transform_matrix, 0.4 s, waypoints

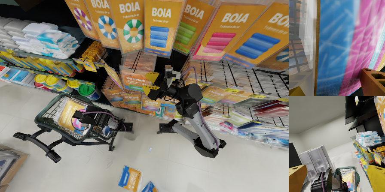R 137 5 1400, 21 93 31, 93 -9 -36, 87. L 98 565 876, 29 57 -77, -7 81 58, 59. Camera -90 7 1731, 43 2 -90, 3 -100 -1
right matrix: 0.305 0.930 0.206 0.137 -0.360 -0.087 0.929 0.005 0.882 -0.358 0.308 1.400; gripper: 0.087
left matrix: -0.954 -0.067 0.292 0.098 0.118 0.812 0.572 0.565 -0.276 0.580 -0.767 0.876; gripper: 0.059

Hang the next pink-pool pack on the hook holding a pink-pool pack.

right gripper: 0.088
left matrix: -0.950 -0.069 0.304 0.103 0.121 0.819 0.562 0.561 -0.288 0.570 -0.769 0.867; gripper: 0.046
